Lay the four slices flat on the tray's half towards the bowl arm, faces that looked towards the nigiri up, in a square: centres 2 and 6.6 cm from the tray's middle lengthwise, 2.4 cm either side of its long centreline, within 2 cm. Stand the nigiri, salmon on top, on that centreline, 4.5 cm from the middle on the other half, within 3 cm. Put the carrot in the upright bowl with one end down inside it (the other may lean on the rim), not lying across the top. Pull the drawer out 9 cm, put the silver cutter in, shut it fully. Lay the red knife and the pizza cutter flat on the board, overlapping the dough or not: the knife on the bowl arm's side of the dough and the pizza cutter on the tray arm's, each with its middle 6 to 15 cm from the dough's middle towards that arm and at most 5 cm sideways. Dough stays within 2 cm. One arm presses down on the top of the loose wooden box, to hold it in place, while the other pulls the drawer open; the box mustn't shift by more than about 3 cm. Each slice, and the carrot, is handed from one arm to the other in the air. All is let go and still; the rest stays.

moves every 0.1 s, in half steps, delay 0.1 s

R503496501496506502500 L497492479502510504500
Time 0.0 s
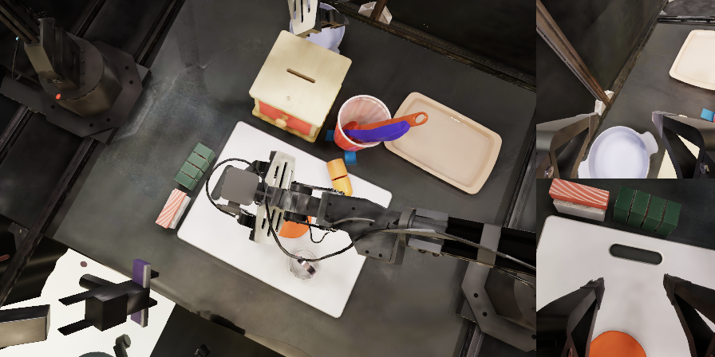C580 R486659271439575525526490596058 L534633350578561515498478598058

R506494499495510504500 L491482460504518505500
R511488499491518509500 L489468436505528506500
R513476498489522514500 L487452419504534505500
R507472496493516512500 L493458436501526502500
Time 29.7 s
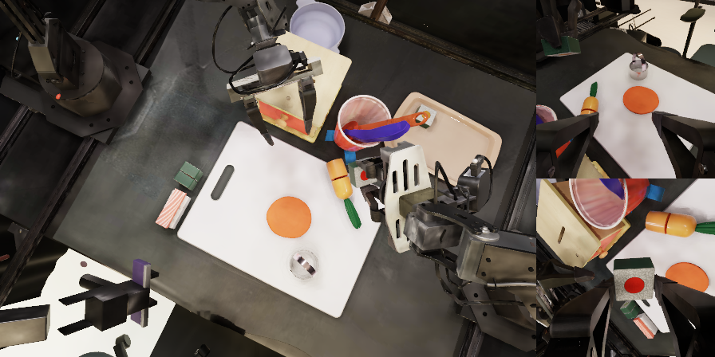C580 R538632276474582551519556419036 L508640292527553420596493527057

R582506495481522498490 L470522512520520499500
R558508496486516498490 L479514508513514498500
R558512500485516496490 L475512503514516497500
R569518504482518495490 L465514502518520496500
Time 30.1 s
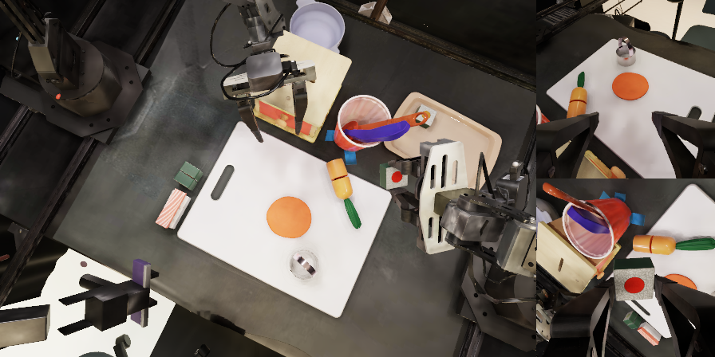C580 R550632275479586546510548413036 L504644294519561423598492518057

R576516510480522496490 L460516500521524497500
R577522516479526497490 L453518499521524497500
R576526518477526498490 L447520497521526498500
R568528520479524497490 L450518498520524499500
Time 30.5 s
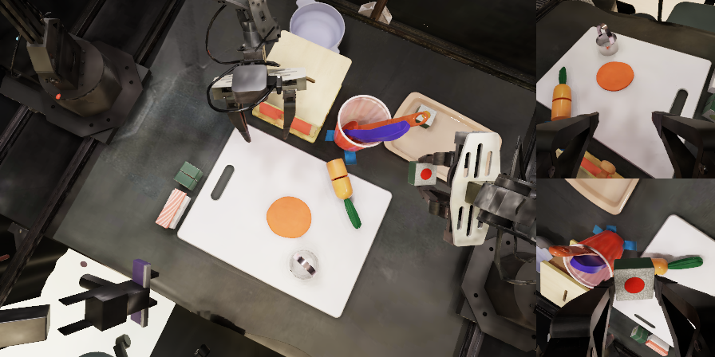C580 R563634277485591539498539408036 L497648294510569429599489504057

R564532526479524497490 L447518497520524499500
R562538532477524498490 L445520496521524498500
R559538534479524497490 L446520495521524498500
R553542541477524498490 L449520496521522498500
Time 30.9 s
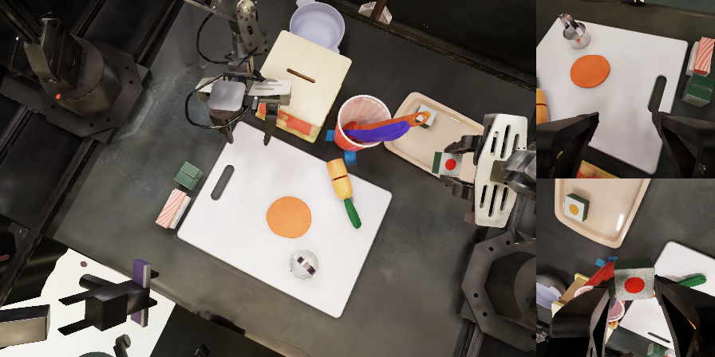C580 R575638282490595530484528405036 L489651293501578437599489488057

R547546546477524498490 L447520497521522501500
R546548553477526498490 L445520496521522501500
R538544559479524499490 L446520495520522499500
R531544563480522501490 L447520497520520499500
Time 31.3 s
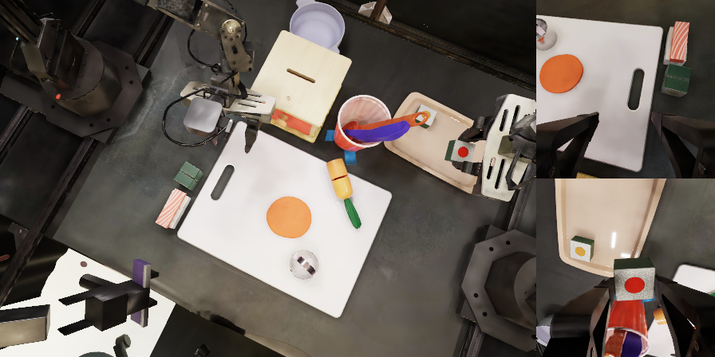C580 R585646289495598518471516406036 L481654291493585447596491473057

R530546566482522500490 L447520497520520499500
R520534550487516502490 L462514499516514501500
R515536553487516502490 L462514499516514501500
R514542560487516502490 L457518499518516500500
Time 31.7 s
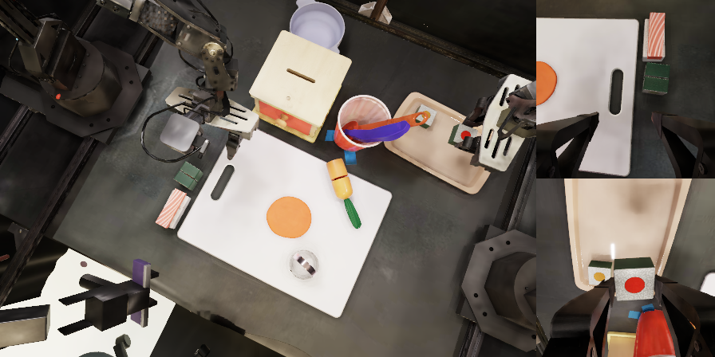C580 R590653298497600509460507409036 L473656290488590458592494461057

R516546565485518501490 L451520495518520500500
R513536549489514501490 L461514497513516500500
R505538533494508501490 L465522497511512499500
R499542521 L470528497511508499500
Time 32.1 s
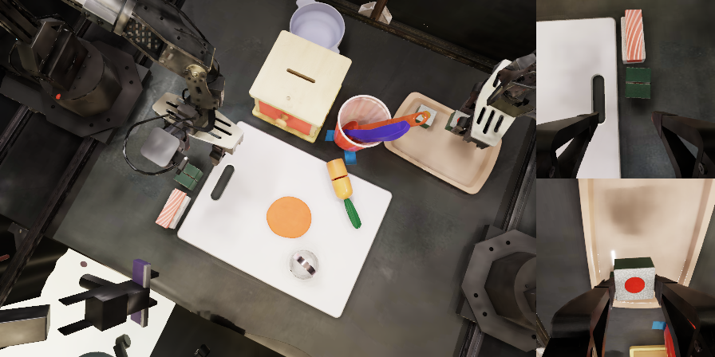C580 R593660307498600502452501412036 L467659289485593467587497452057

R497542517 L473530495509506500500
R500534513498502501490 L479526497507506501500
R501530506 L485520501505504502500
R500526504 L491514504
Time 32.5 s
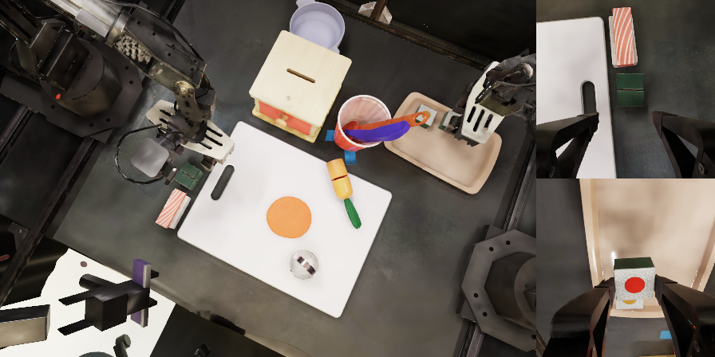C580 R593665309498600502451500413036 L463662287485595471585498448057

R499524503 L492510506
R500526500 L492510506
R500526496 L494510505
R500526496 L494510505
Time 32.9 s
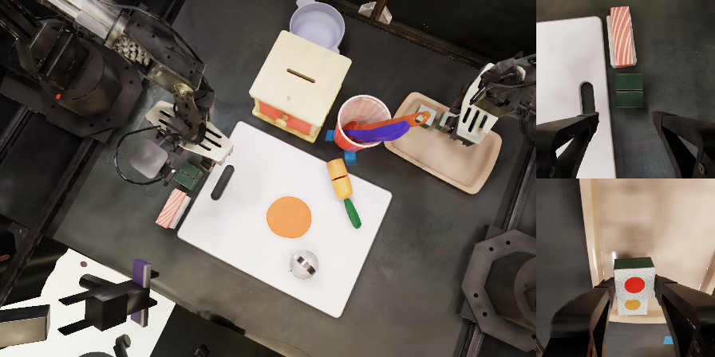C580 R593668310497600502451500413036 L463663287485595472585498447057

R500522496 L494508505
R500516496 L497504504
R500510496
R500508496
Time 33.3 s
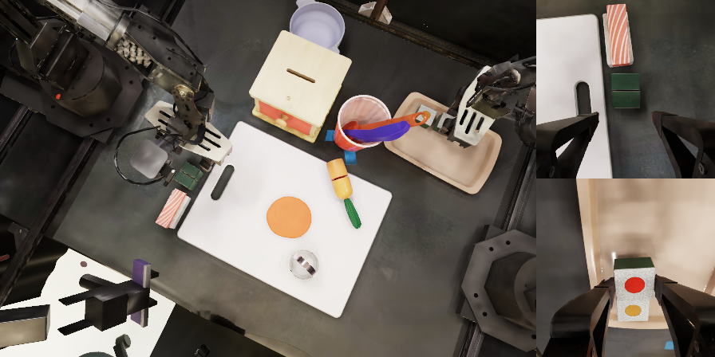C580 R593670310497600502451500413036 L462663288484595473585500447057

R500508496
R501506497
R501504497
hold
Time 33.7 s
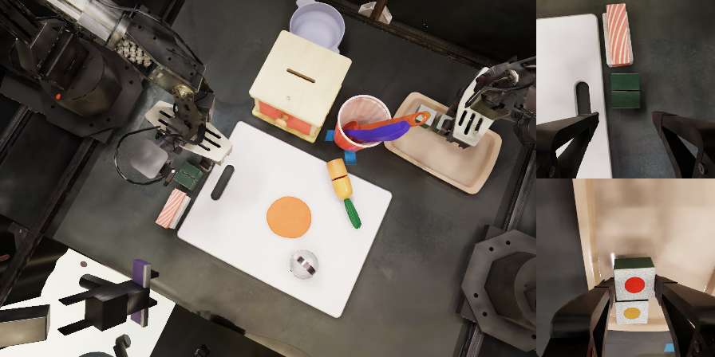C580 R593671310497600501451499413036 L462664288483595473585500447057

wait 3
R500500500500500500514 L496520493
R500500500500500500509 L494538487
R500500500500500500507 L489550483
L487552482
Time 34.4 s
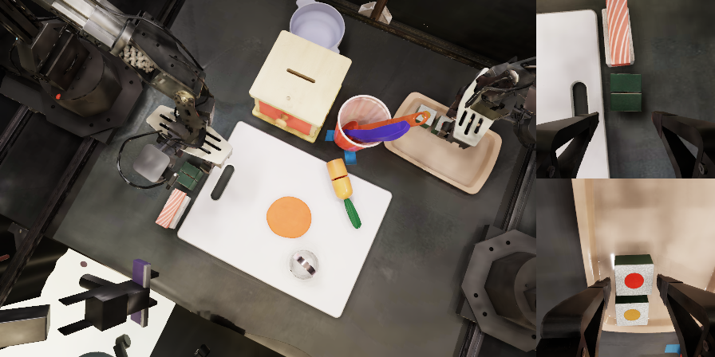C580 R593672310497600501451499413045 L462668287484595473586500448057

R500486500 L491534487
R498470501 L494516492
R496442495503498501514 L496504497498502501460
R493418495507496501514 L497500499498502501460
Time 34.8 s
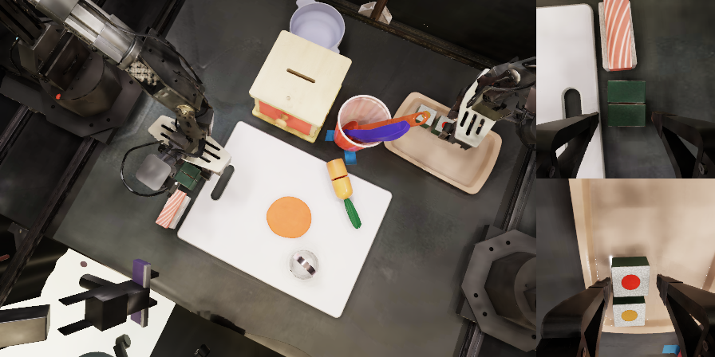C580 R594670308498600499451498413047 L461673285484595473586500449050

R479424475514488502508 L499500498500502500460
R469438455519480502500 L499500498500502500465
R472464460516482501500 L498500501500502500465
R473468458516482501500 L498500501500502500465
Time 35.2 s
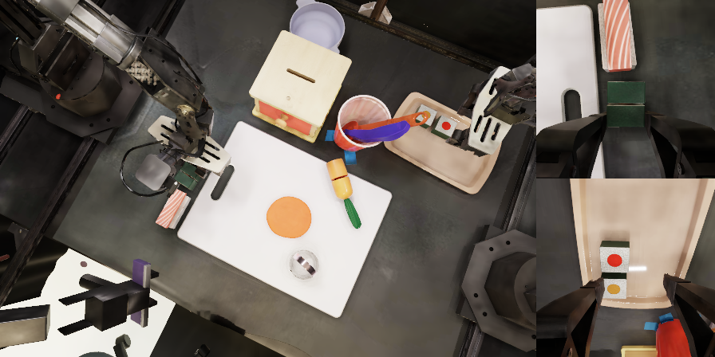C580 R591659303497600506457504410058 L461673285484595473586500448035

R470466448516482501500
R472472460513486500500
R468474458513484500500 L504474505
R465470451517480498500 L507446510
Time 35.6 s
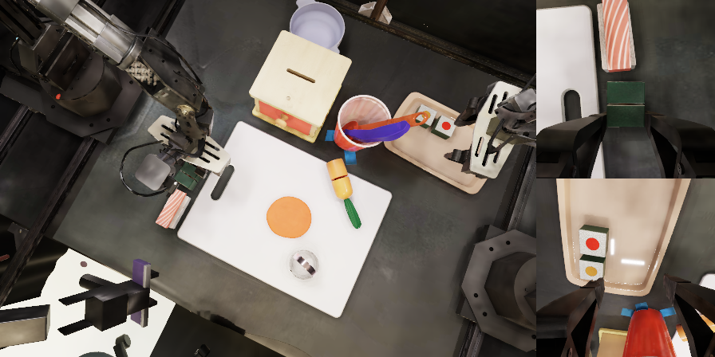C580 R587654296496599514465511407058 L460673285483595473585500448035

R472476460513484500500 L511450508
R472476465513484500500 L529446506492490497490
R472474465513484500500 L546436504486482498490
R467476465513484500500 L551436504483480497490
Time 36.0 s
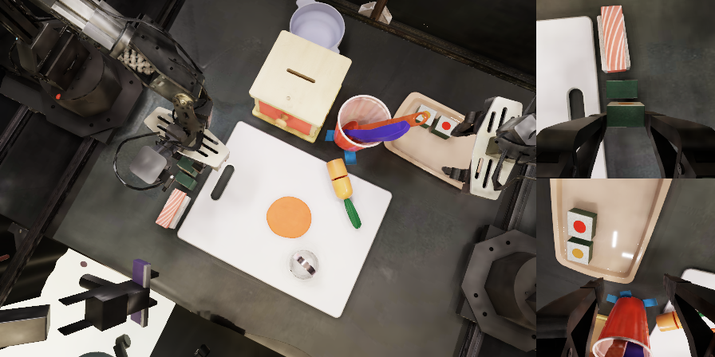C580 R582649289494597522474519405058 L461665286482594471585501448035

R458472460515480499500 L559448498479474497490
R452468457517478498500 L567456492472470498490
R438464459519474497500 L575458490470464497490
R433462464520474499500 L578462491468462498490
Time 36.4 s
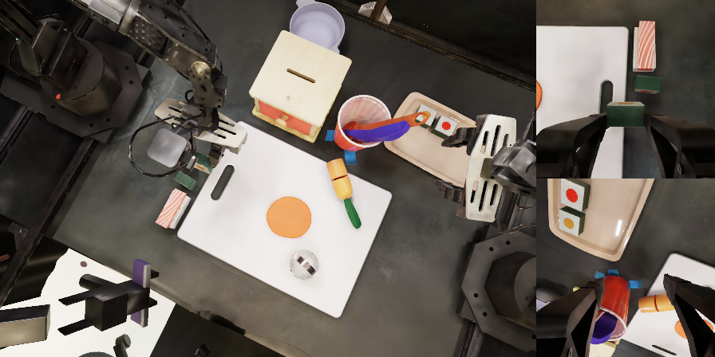C580 R575644282491595530485529405058 L470657286487589457592495462035

R455474480513482500500 L555474493479476499490
R446470489514484502500 L555474493479476499490
R434466492518482500500 L562470490475472499490
R440472491513484500500 L553476494479478499490
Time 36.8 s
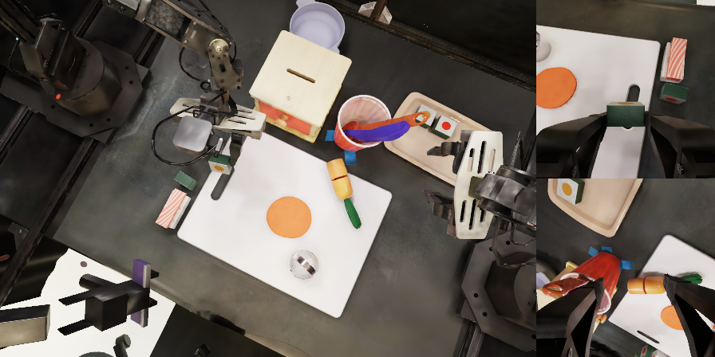C580 R566640278488592537496537407058 L479654284494582443597492478035

R437474491513482500500 L558474496479476497490
R428470495518480500500 L566468494476472496490
R439474494514484502500 L554474496481476498490
R434474492514482502500 L557472499479474499490
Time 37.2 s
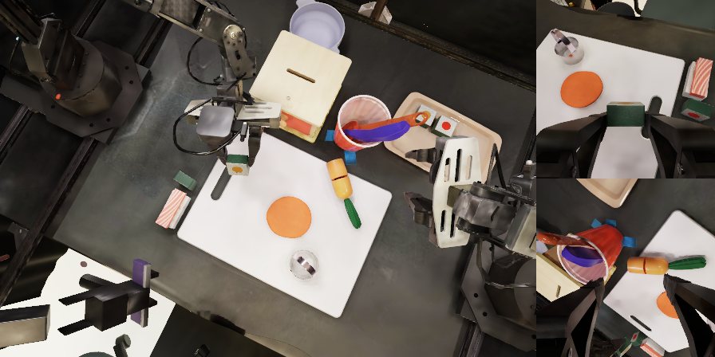C580 R556636276484589543506544410058 L487650283503574433599490493035

R426472494519480502500 L564468495475470499490
R437476493514484502500 L555472498480476496490
R431474491514482502500 L559470498479476497490
R424472495517480503500 L564466495475472499490
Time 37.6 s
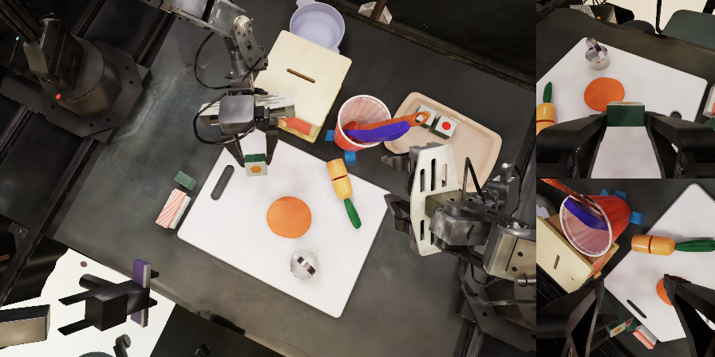C580 R546633275480585548515551415058 L495647282512566426599491508035

R437476493514484502500 L554472500481476498490
R432474493515482504500 L558470500479474497490
R426474494517482503500 L562468499476472496490
R435478494514484502500 L554470500480476496490
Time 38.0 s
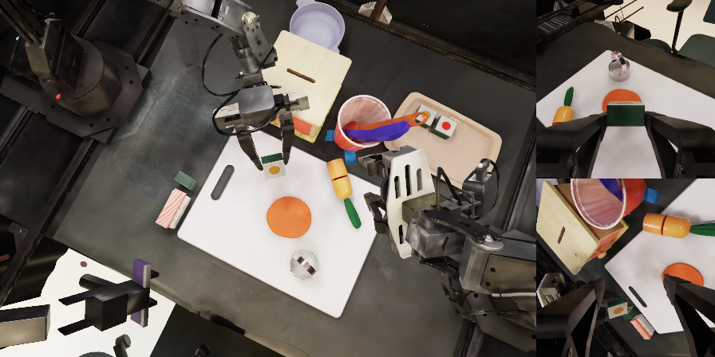C580 R536630275475581553523558421058 L503644281523556420597494523035

R439480494513484503500 L551472499483478497490
R445482500513486503500 L549472500483480497490
R448484499511488504500 L545472500483482497490
R454484498511488504500 L538474501486484498490
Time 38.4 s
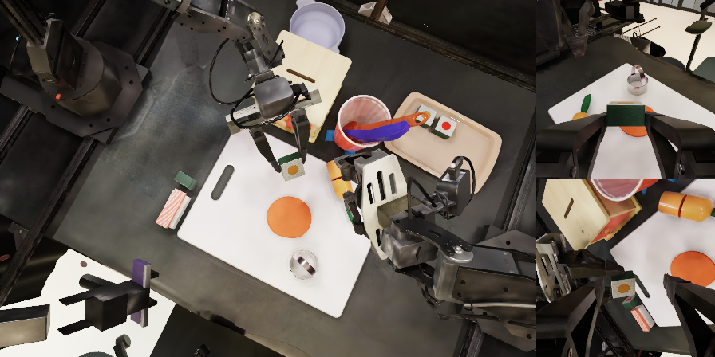C580 R528629274471578556529562427058 L509641280532548418594497535035

R462486496508490503500 L531478505490488498490
R471492501505494502500 L527480505494490496490
R478496504504496503500 L524482504494490496490
R479498508 L524482504494492496490
